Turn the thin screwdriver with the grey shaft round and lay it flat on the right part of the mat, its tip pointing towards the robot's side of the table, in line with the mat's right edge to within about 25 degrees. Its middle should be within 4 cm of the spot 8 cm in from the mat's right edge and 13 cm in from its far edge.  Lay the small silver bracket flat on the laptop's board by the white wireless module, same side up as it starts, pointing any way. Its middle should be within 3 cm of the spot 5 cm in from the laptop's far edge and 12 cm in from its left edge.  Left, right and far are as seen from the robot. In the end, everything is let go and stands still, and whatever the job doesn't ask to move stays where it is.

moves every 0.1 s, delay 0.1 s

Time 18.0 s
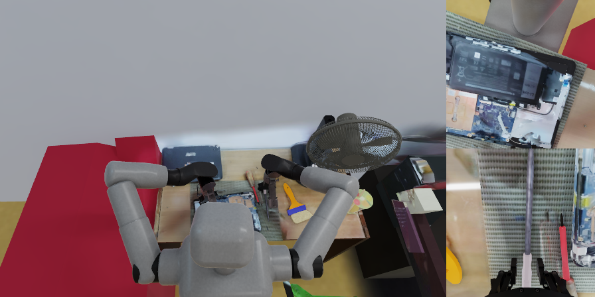C558 R549820385500600499400500496028e597711340 L479801361500600500408500461022e414694340

R499460502
R499465502
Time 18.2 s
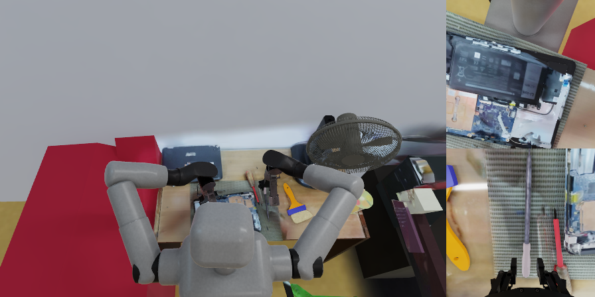C558 R549811385500600500400500496028e599707338 L479801361500600500408500461022e414694340

R499481501
R499493501
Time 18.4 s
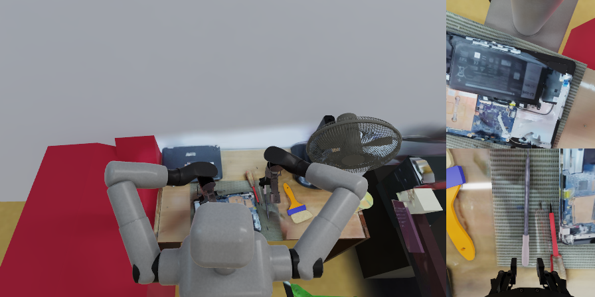C558 R549807386499600500400499495028e599705337 L479801361500600500408500461022e414694340

hold
hold
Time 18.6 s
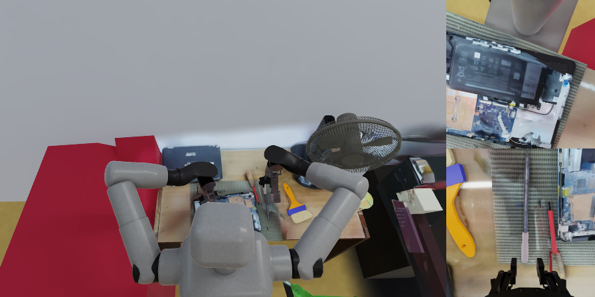C558 R549807386499600500400499495028e599705337 L479801361500600500408500461022e414694340

hold
hold
